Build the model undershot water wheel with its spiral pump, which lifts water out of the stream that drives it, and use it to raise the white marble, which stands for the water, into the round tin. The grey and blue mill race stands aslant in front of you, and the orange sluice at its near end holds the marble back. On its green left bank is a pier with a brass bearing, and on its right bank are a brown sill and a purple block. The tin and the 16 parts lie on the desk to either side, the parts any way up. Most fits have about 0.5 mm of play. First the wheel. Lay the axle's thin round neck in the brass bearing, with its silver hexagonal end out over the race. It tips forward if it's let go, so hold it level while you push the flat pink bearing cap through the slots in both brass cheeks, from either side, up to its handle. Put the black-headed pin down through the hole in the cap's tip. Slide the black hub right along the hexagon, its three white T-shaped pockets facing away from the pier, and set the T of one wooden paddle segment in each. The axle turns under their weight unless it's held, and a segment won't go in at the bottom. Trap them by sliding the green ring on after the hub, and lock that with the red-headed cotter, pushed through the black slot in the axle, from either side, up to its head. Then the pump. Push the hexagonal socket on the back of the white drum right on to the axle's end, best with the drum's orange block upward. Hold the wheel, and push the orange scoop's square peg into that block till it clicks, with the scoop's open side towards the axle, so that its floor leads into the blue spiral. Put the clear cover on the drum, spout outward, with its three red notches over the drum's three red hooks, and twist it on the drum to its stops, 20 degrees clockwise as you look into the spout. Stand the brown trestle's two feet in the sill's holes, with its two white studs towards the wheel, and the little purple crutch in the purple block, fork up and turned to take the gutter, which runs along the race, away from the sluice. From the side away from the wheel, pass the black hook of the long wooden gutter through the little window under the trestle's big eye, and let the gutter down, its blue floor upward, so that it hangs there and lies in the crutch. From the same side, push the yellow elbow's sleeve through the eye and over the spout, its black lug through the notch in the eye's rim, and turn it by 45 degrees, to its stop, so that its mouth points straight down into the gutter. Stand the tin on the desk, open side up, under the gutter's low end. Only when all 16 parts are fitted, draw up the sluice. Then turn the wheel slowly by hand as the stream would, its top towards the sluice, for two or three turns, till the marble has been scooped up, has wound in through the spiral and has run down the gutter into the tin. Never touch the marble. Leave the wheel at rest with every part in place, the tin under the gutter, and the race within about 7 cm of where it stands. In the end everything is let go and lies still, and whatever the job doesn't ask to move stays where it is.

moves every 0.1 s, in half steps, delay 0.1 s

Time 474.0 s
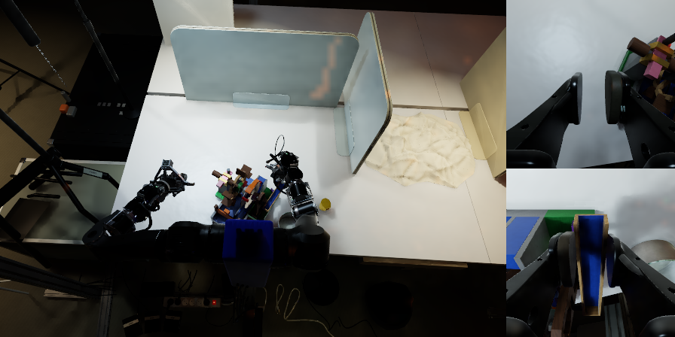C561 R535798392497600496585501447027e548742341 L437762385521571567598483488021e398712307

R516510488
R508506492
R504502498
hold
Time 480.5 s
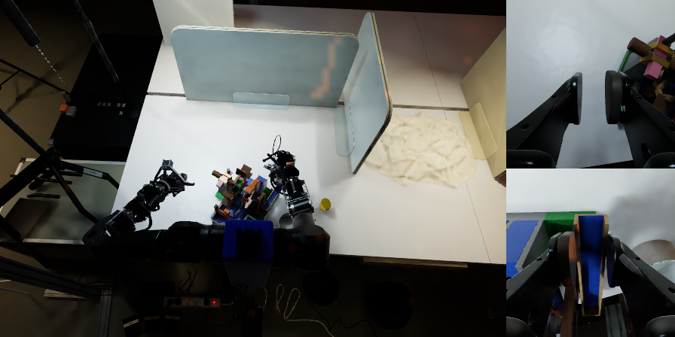C561 R534799393500600494584497446027e544740344 L437762385521571567598483488021e398712307

R488500506
R488500506
R492500504
R496500500
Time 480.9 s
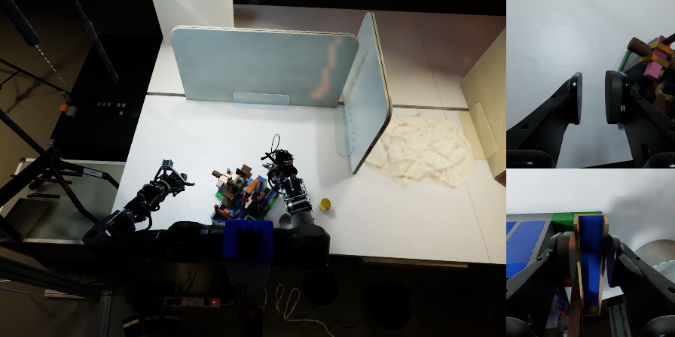C561 R532799394500600494584497446027e542740345 L437762385521571567598483488021e398712307

hold
hold
R500504500
R500506498498500502490
R498506500
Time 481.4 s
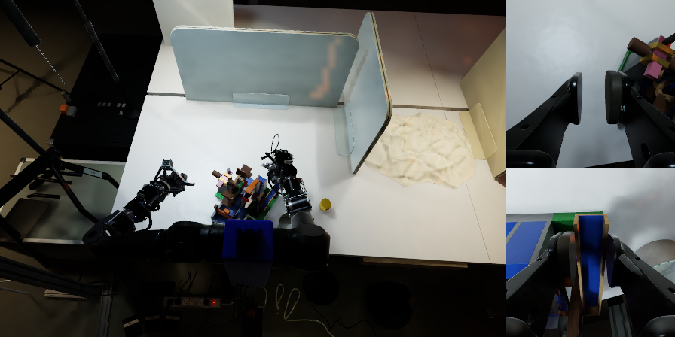C561 R532800394499600494584497445027e542739345 L437762385521571567598483488021e398712307

hold
R498504500
R498504500
R498506500498502502490
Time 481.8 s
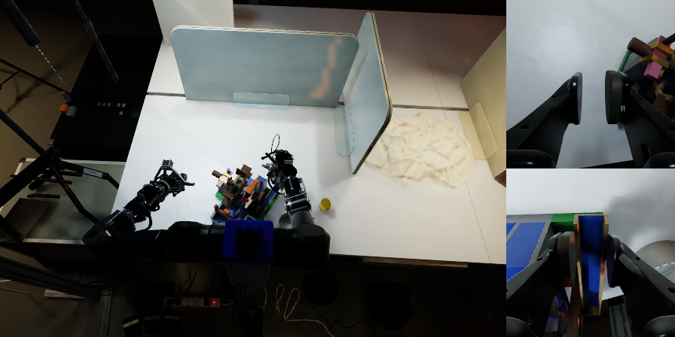C561 R532801394499600493584497445027e542739346 L437762385521571567598483488021e398712307

R498506500
hold
R498502502
R498504500502498502490
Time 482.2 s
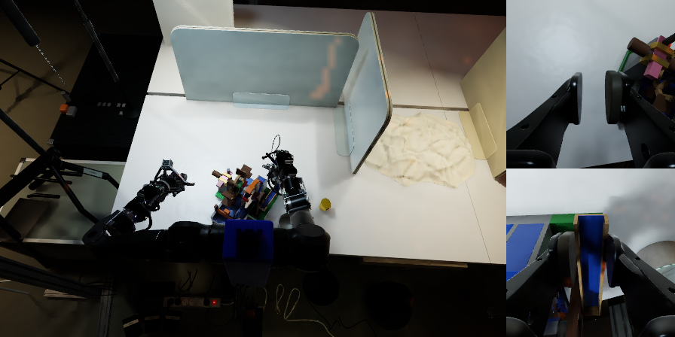C561 R532802394498600492584497445027e541739346 L437762385521571567598483488021e398712307

R498504500
R498506498502498502490
R500506500
R500506498
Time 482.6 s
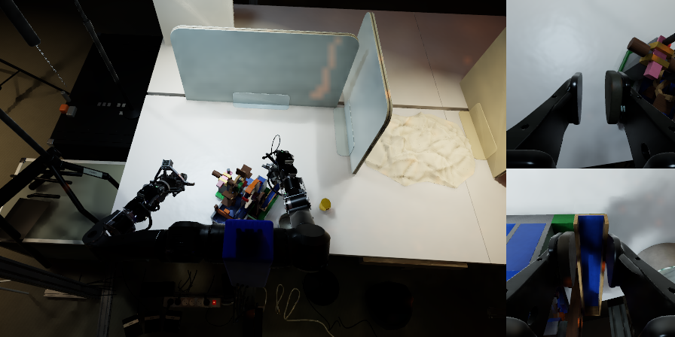C561 R532802395497600493584499446027e541739346 L437762385521571567598483488021e398712307

R502506498
R502506498
R500504498
R500504498
R502506498
R500506498
R500504498
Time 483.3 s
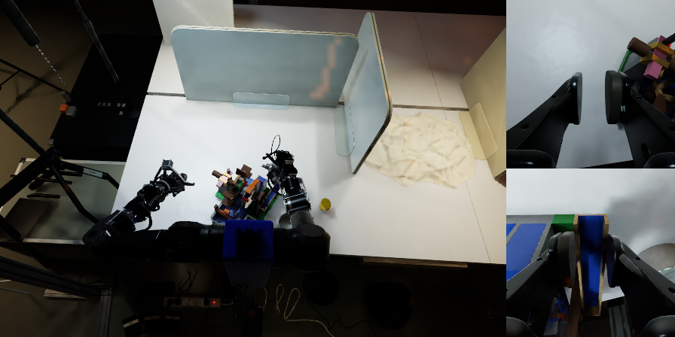C561 R532802395497600494584499446027e541739346 L437762385521571567598483488021e398712307

R500504500
R502504498
R500504498
R500504498
R500504498
R500504498
R500502500
R500498502
R500498502500500500514
R500500502500500500510
R500500500500500500507
hold
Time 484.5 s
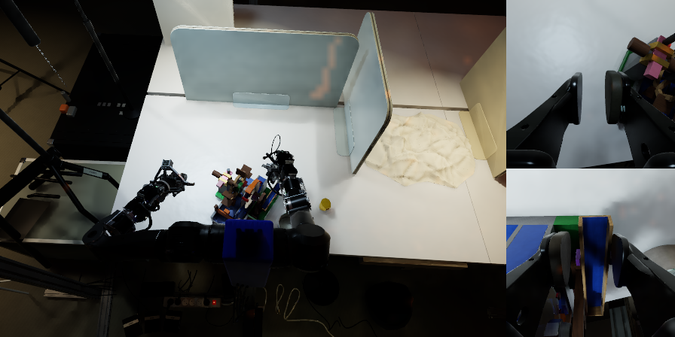C561 R532802395497600495584500446037e541739346 L437762385521571567598483488021e398712307

hold
hold
R502474500
R504452502
